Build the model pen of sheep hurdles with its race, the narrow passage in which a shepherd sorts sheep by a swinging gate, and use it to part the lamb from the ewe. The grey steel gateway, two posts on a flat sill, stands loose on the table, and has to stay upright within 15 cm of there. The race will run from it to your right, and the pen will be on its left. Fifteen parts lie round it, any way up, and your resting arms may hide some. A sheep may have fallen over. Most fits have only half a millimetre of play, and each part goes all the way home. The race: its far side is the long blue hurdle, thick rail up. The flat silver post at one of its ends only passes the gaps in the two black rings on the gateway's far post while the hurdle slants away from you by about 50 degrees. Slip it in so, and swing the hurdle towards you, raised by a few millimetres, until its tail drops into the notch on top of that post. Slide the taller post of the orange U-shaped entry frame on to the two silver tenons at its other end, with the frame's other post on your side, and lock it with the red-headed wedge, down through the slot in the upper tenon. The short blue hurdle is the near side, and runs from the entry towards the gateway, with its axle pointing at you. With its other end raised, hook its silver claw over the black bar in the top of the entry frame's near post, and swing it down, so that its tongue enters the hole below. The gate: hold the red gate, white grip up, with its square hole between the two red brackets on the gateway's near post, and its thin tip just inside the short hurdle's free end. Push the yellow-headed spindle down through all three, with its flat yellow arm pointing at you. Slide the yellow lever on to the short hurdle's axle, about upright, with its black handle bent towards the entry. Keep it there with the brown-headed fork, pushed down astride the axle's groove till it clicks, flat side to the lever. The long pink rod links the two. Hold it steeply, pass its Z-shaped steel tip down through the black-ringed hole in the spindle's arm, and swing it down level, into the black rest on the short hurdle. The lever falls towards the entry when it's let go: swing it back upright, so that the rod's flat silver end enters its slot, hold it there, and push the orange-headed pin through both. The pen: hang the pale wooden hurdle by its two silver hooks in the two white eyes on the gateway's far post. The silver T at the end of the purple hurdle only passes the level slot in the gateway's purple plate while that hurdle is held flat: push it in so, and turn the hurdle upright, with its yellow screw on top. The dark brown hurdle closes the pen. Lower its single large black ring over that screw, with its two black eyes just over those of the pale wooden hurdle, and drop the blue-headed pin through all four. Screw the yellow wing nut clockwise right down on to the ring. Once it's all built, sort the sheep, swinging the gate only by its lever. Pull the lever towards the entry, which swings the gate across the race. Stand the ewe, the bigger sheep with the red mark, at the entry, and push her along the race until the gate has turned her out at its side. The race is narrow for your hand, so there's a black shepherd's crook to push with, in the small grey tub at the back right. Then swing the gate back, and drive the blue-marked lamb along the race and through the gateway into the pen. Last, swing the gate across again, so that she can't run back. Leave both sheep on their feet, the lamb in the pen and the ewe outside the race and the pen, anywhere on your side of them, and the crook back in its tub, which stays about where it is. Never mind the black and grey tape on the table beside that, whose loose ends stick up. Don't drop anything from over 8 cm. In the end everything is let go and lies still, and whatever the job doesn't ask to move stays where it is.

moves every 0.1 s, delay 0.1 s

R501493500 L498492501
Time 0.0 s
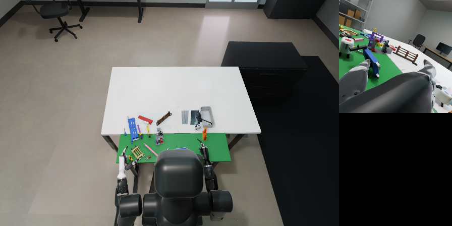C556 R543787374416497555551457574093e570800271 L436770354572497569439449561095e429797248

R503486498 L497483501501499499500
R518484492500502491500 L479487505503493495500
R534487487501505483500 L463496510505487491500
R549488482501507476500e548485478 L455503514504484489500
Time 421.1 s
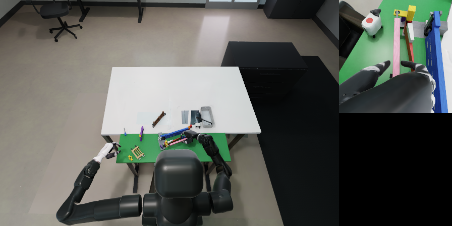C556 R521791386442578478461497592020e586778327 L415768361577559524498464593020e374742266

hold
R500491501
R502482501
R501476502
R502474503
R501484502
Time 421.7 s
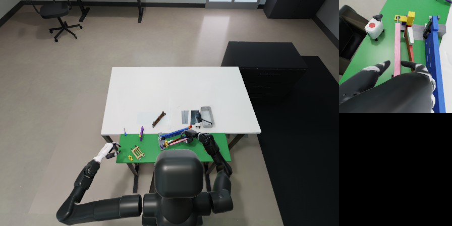C556 R521786386442578476461499592020e587776328 L415768361577559524498464593020e374742266

R501492502
R500497501
R500498500
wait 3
R509498497502502499500 L513500501503503503500
R518497494503503499500 L525500501507505505500
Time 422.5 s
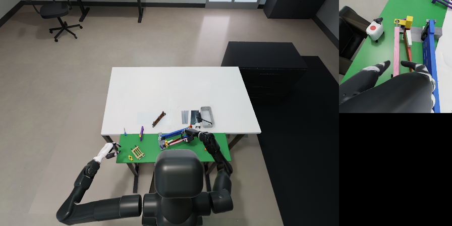C556 R522782386442578477461498592020e588775329 L415768361576560524499464593020e374743266

R532496489505505498500 L545500502514509508500
R541497484505507497500 L557502504518512510500
R550495479507509496500 L567502504519514510500e518547523
R556495477508509495500 L570501506521514510500e522548528
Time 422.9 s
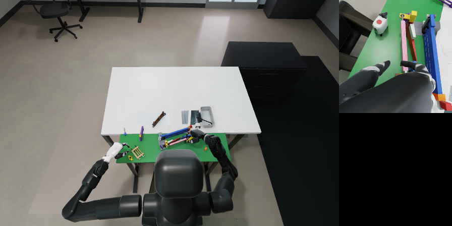C556 R533778382442580487467491594020e596775322 L431771361568568527518449584020e377751270

R559495476509510496500 L572503506521515510500
R559495475508510496500 L572504505520515510500
R558495474508510496500 L572503506521515511500
R558495474508509495500 L573503505521515511500
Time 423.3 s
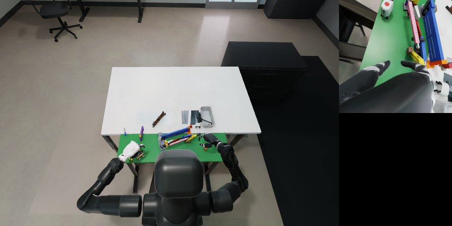C556 R551774375444583503477481595020e607776308 L453774363561572533540436566020e384765280

R558496473507509495500 L572505505520515511500
R559497473507510495500 L571506505519515511500
R557497473507510496500 L571507504519515511500
R555498473506510496500 L571507505520515511500
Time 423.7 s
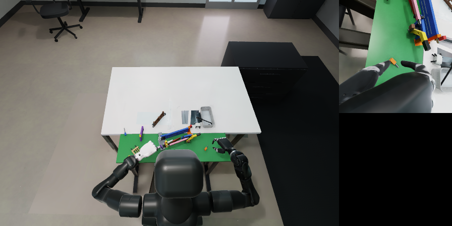C556 R575769366449583523489467594020e617773286 L481779366552573544566433533020e398777297

R546500478504508496500 L572507503520516511500e539504550
R537501481503506497500 L573507503520516512500e539497552
R527501486502505499500e496502476 L571506504520515513500
R522502489501505499500e495503482 L571506505520515512500
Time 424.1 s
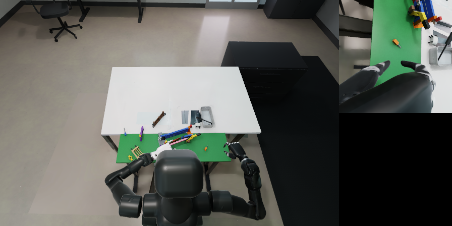C556 R591767359456583535496459591020e620771271 L506785368547570553582443503020e412780313

R512502494 L572508502520516512500e550487548
R505503496 L572510501520515513500e552480547
R501502498 L570509503521515514500
R500502499 L570509503521515513500
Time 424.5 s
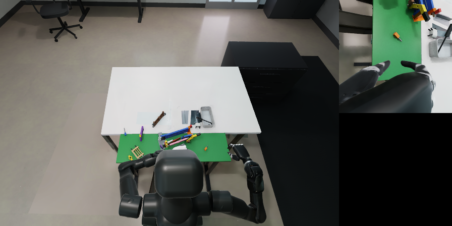C556 R596767358458583537499459591020e619772268 L531791370544564563589463474020e431776329

L570510502520515512500
L570512500519515513500e569472526
L560511499516512511500e562473519
L550507500515510509500
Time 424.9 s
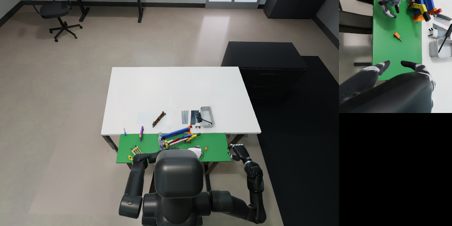C556 R596767357457583537498459591020e619772267 L552798372545557569588486454020e451770339

L533508502509507505500
L519510504504503502500
L508507503
L503504500
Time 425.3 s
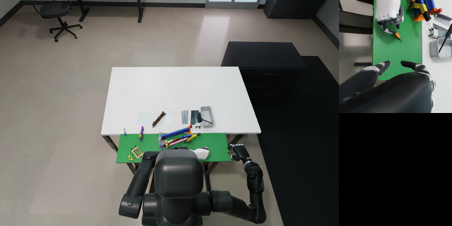C556 R596767357457583537498459591020e619772267 L566801373547551572584499445020e466765341

L502501499
L501501498
hold
hold
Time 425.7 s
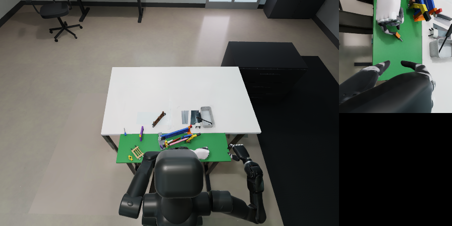C556 R596767357457583537498459591020e619772267 L566802374547551572584500446020e467765341

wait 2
L501502501
L502505503
L502505503
L503505503
L503506503
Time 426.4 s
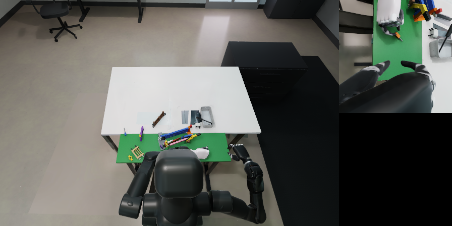C556 R596767357457583537498459591020e619772267 L567803375547550572584500445020e468765341

L503505502
L502506502
L503506502
L502506502
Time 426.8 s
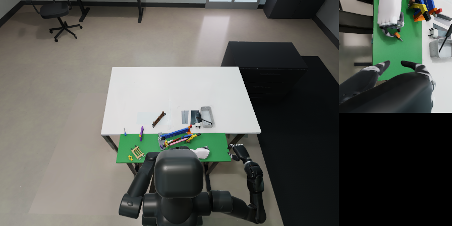C556 R596767357457583537498459591020e619772267 L567805376547550572584500445020e470766340

L503505502
L503506502
L502506502
L502505501
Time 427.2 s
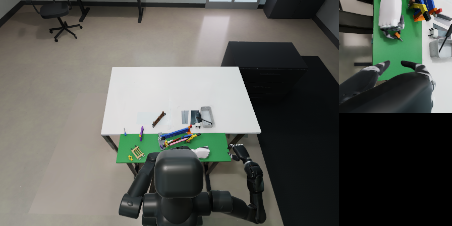C556 R596767357457583537498459591020e619772267 L568807377547550572584500445020e472766339

L501505500
L500504499
L500504499
L500502499
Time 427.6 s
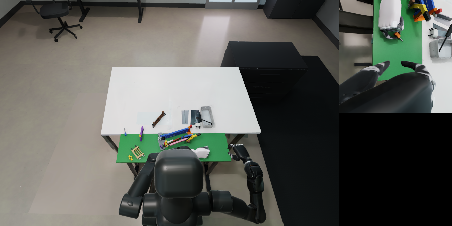C556 R596767357457583537498459591020e619772267 L568808377547550572584500445020e474766339

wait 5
L500502500
L500502500
L500502500
L500503500
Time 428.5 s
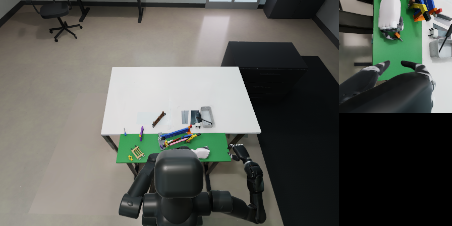C556 R596767357457583537498459591020e619772267 L569809377547550572584500446020e474767338

L500502500
L500502500
L499502500
L499502500
L499502500
L499502500
L499502500
L499502500
hold
L500500500
hold
L499499500
hold
L500499500
L500498500
L500498499499500500477
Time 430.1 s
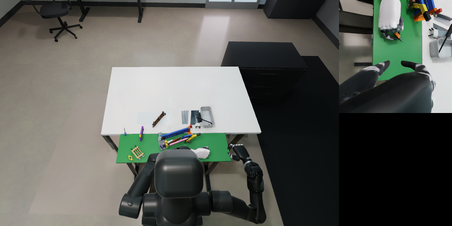C556 R596767357457583537498459591020e619772267 L569809377548550572584500445020e474767338

L500498500499500499477
L500497502500499499493
L500497501500499499493
L500497501500500499493
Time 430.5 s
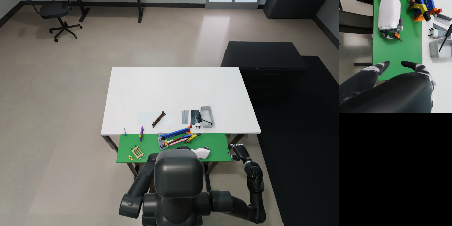C556 R596767357457583537498459591021e619772267 L569809377547550572584500445013e474767338

L500498502
L500498501
L501498500
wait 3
L500491500
L500483501
L496481501500496497493
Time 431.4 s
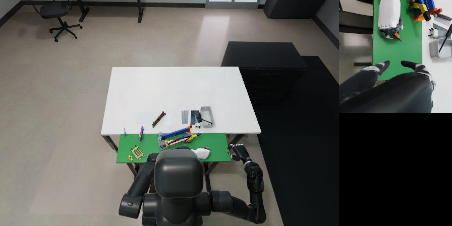C556 R596767357457583537498459591021e619772267 L569808377547551572584499445013e473767339

L492482501500492494493
L484488497499488491493
L479493496498485489493
L474495494497482487493
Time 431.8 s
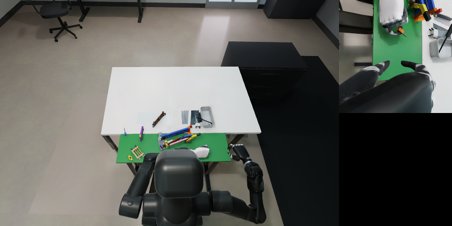C556 R596767357457583537498459591021e619772267 L565800377542547578589492456013e466769338

L472494492497479486493
L471494490496479485493
L472495489495479484493
L472494490496479484493e494540454
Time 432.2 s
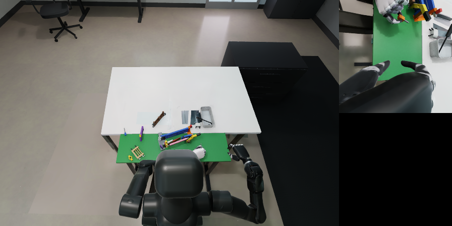C556 R596767357457583537498459591021e619772267 L555796375527541587595474483013e459780330

L473494489496479484493e501540447
L476498489494480485493
L481499488494483486493
L486498492496488490493e512520460
